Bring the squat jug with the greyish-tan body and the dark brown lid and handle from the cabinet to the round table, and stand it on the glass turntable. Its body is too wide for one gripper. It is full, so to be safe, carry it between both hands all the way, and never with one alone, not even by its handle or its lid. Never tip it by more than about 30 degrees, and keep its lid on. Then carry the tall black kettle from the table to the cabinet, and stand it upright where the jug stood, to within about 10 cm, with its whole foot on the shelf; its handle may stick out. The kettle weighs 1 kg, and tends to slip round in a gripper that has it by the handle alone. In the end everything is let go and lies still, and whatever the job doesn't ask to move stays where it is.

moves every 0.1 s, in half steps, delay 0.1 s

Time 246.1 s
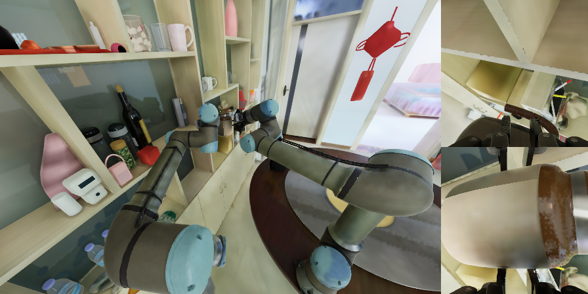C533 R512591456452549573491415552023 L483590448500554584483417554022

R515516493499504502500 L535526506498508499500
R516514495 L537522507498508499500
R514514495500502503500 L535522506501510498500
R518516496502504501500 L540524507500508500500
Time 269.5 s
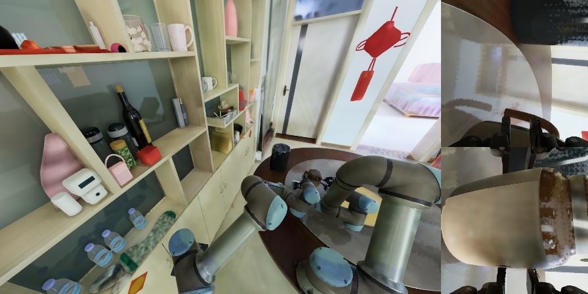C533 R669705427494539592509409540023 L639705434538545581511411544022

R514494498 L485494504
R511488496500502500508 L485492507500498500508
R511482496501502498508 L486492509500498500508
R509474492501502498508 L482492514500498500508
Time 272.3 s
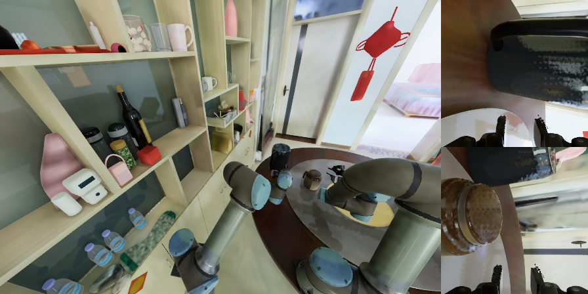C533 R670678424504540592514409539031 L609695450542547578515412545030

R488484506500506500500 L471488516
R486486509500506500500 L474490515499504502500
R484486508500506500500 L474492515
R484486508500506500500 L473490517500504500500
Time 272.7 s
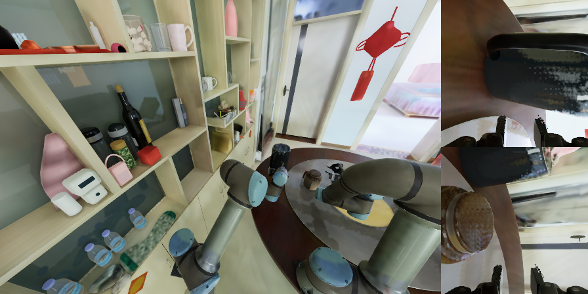C533 R668675425507540592515409538031 L605694452543548576517412545030

R484486508500506500500 L473490517498504499500
R483488510500506500500 L473490517
R482490511502506501500 L473490517499504502500
R480490513502508501500 L473490517
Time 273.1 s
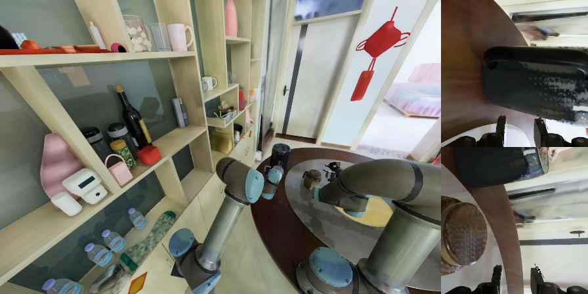C533 R665673427510540591517409538031 L600692455545548575518413546030

R479490515500508500500 L473490520499504502500
R478492513500506500500 L474492518
R478494513500506500500 L474492518499504502500
R477494515502506501500 L474494518499504502500
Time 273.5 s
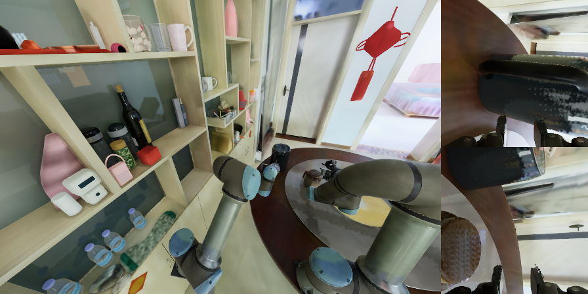C533 R661672430514540591519409537031 L596691459546549574520413546030

R477494515500508500500 L476492519
R475496517500508500500 L476492519500504500500
R477498518500508500500 L477494521499504502500
R476498519500506500500 L476494522499506502500
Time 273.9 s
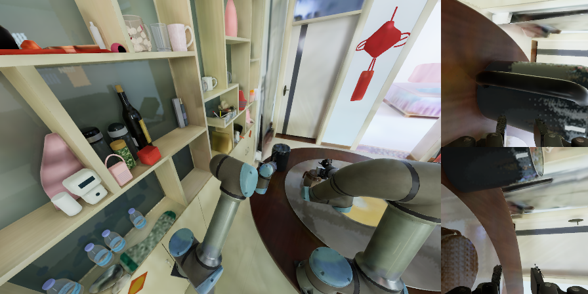C533 R657672433518540590521409536031 L591690462548550572521414545030

R477498518502506501500 L477494521
R474500518500506500500 L477494521500504500500
R475502517502506501500 L480494520
R474504518500506500500 L482494521499504502500
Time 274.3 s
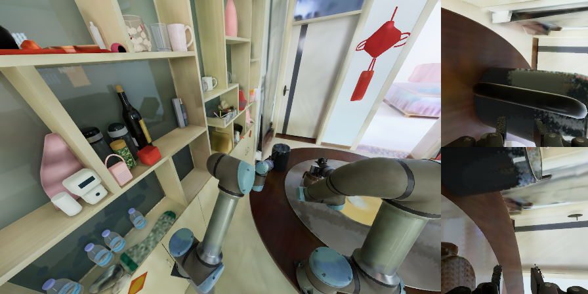C533 R653672436521540589522409535031 L588689466550551570523414545030

R477504518 L483496520
R476506519500506500500 L485496521497504500500
R479506519 L487494520
R476506519500506500500 L486494522
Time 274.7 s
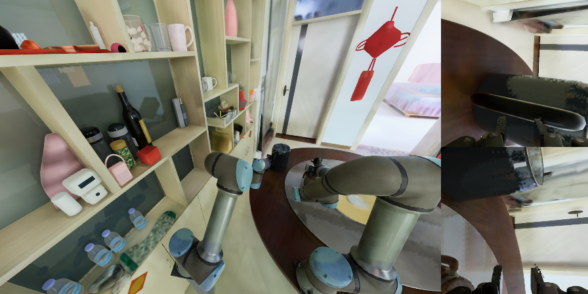C533 R648673440524540588524409534031 L585688469551552569525415546030

R479506519 L487494520500502500500
R476508519500506500500 L487494520
R477508521 L489496522499504502500
R477508521502504501500 L489494522
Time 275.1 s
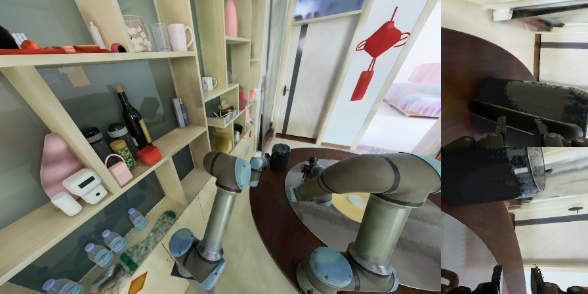C533 R644674443527540588525409534031 L583688473552552568525415546030

R480506520502504501500 L491496523
R479508519 L492494521500502500500
R477508521500504500500 L491496523
R477510521 L491502523
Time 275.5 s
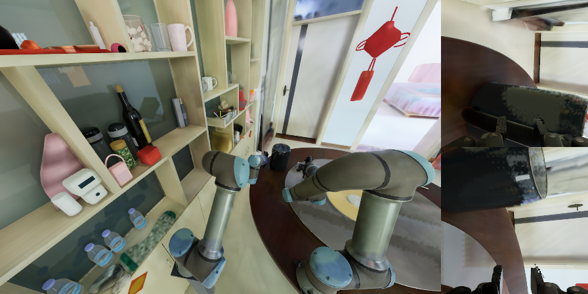C533 R640676447529540587526409533031 L581687476553553567527415546030

R479510522500504500500 L493502522500502500500
R481512519 L495504521
R480510520500504500500 L496502522
R480510520 L495504524499502502500
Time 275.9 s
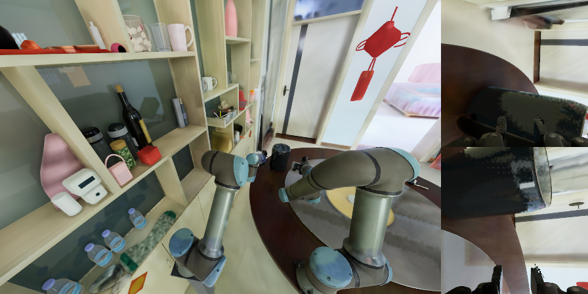C533 R637678450530540586527409533031 L580687480554553566527415546030

R479510522 L495502524
R480512520500502500500 L495504524
R480512520 L498504523
R480512520502504501500 L498504523
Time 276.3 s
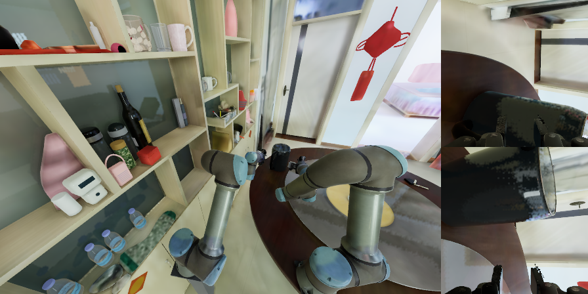C533 R633681454532540586527409533031 L579687484554553565528416546030

R480512520 L498504523
R481510519 L498504523
R484510518 L499506522499502502500
R488508513 L500504517
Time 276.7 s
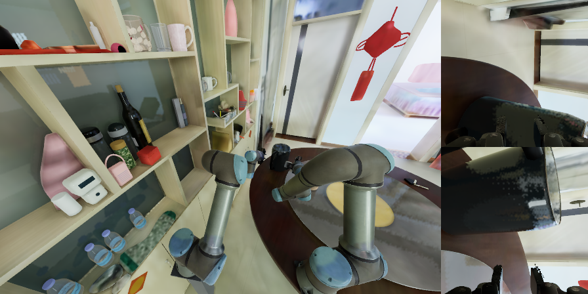C533 R629683458533540586528409532031 L579687488554553565528416546030

R488508513 L501504516
R489508512 L499504514
R490506513 L499504514
R492506511500502500500 L499504514
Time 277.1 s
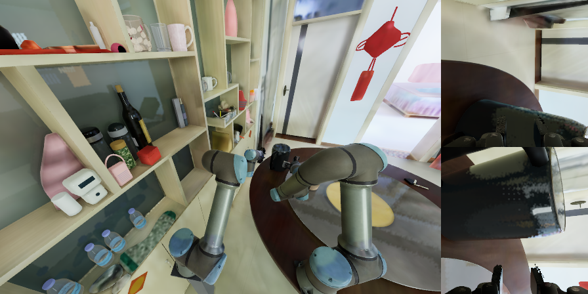C533 R627685460533540586528409532031 L579687491555554564529416546030

R493504510 L500504513
R491506508 L500504510
R492506507 L500504510
R492506507 L500504510
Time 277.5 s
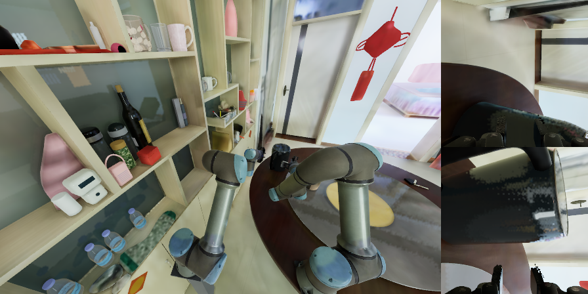C533 R626686462533540585528409532031 L580687493555554564529416546030

R495504506 L500504510
R495502506 L500504507
R496502505 L500504507
R496502505 L500504507
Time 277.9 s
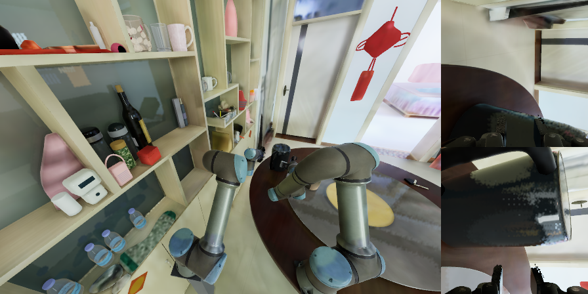C533 R625687463533540585528409532031 L580688494555554564529416546030

R496502505 L500504507
R496500505 L500504507
L499504504
R498500503 L499504504
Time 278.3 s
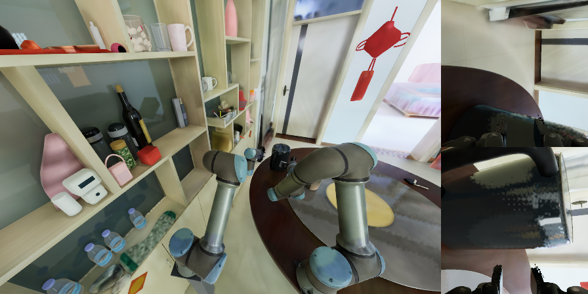C533 R624687463533540585528409532031 L580688495555554564529416546030

R498502503 L499504504
R496502505 L500504507
R498502503 L500504507
R498502503 L500504507
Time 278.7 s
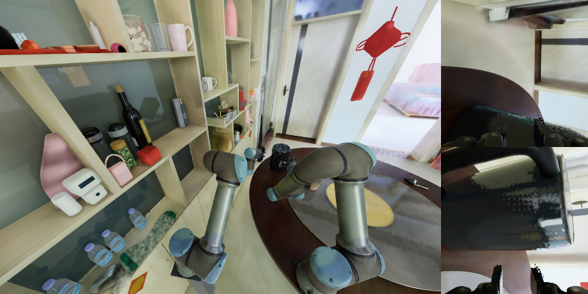C533 R624688464533540585528409532031 L580688496555554564529416546030

R498502503 L499504504
R496500505 L499502504
R496500505 L499504504
L499504504
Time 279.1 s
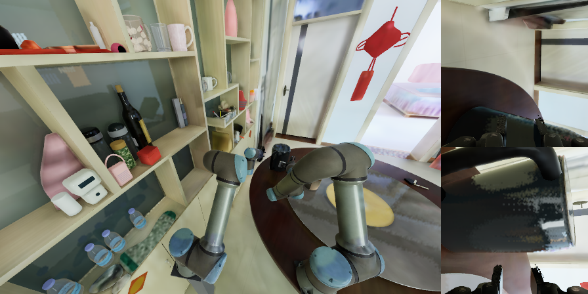C533 R623688465533540585528409532031 L580688496555554564529416546030

L499504504
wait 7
R503500502 L502500501
R504502505 L504500505
R509502512 L510500510
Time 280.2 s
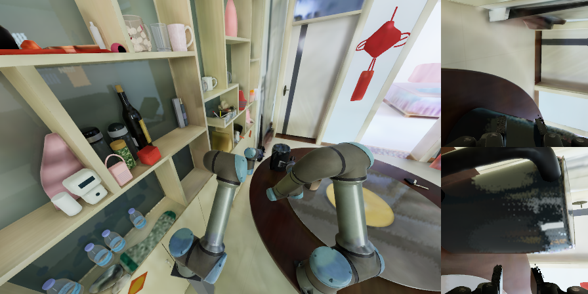C533 R623688465533540585528409531031 L580688497554554564529416546030

R512504514 L515502513
R519504519 L520502517
R519504521 L520502520
R522504524 L522500521
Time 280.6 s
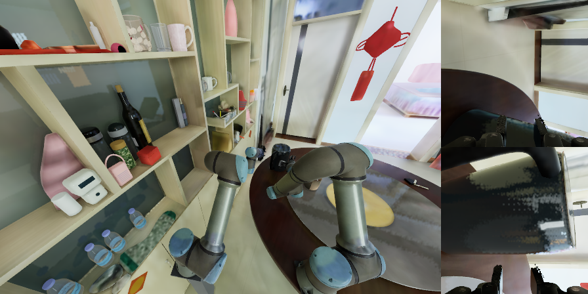C533 R625689468533540585528409531031 L583689500554554564529416546030

R521504523 L523502519
R521506523 L524502518
R521504523 L524502518
R521504523 L523502519
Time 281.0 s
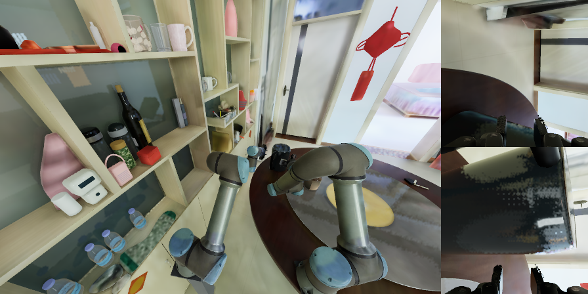C533 R629689472533540585528409531031 L587689504554554564529416546030

R522504521 L526502519
R521504523 L526502519
R521504523 L525502516
R518504523 L525504516
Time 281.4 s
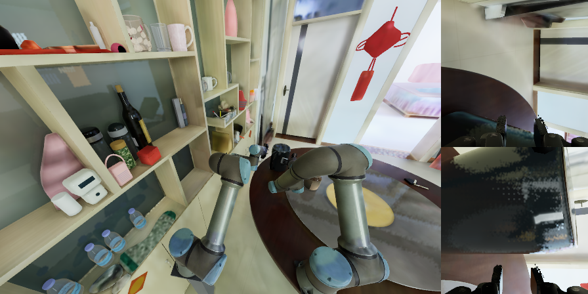C533 R632690476533540585528409531031 L591689507554554564529416546030

R519506521 L525504516
R512504514 L517502510
R512504514 L516502509
R512502514 L517504507
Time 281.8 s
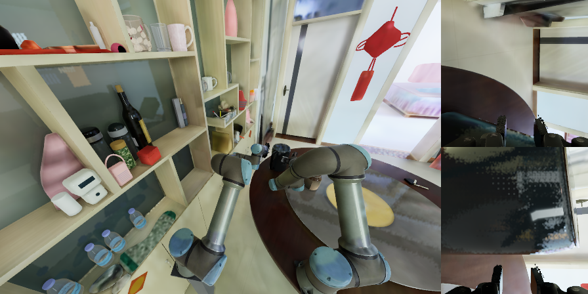C533 R635690480533540585528409531031 L595690510554554564529416546030

R514502515 L518504509
R510504513 L515504506
R509504514 L515504506
R509504514 L517504507
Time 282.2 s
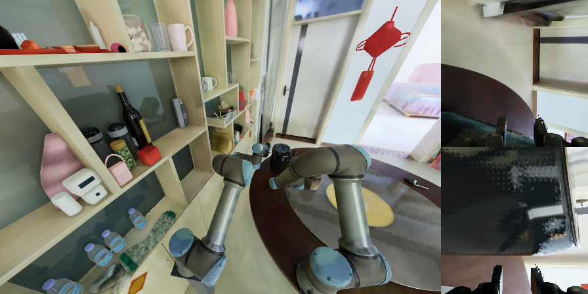C533 R636690483533540585528409531031 L597690512554554564529416546030

R509502512 L514504505
R508502509 L512502504
R508502509 L512504504
R507504510 L512502504
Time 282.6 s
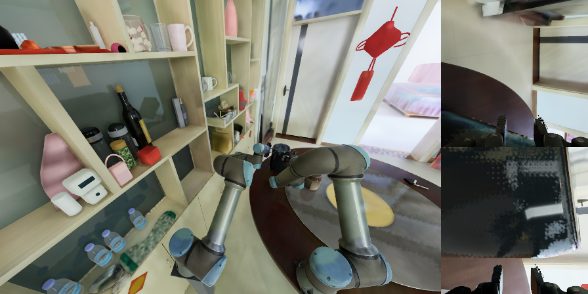C533 R638691485533540585528409531031 L600691513554554564529416546030

R506504509 L510504503
R502502507 L507502500
R499502504 L508502499
R498502503 L508500496
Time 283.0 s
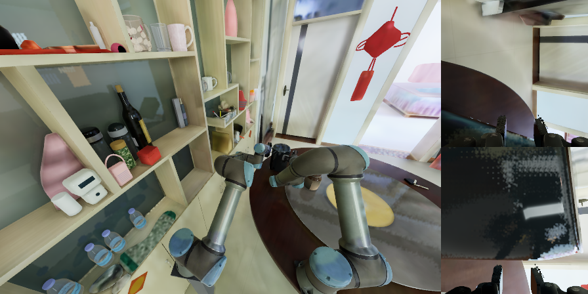C533 R638691486533540585528409531031 L601691514554554564529416546030

R495502504 L509500494
R496500502 L505500494
R496500502 L506500495
R496500502 L508500493
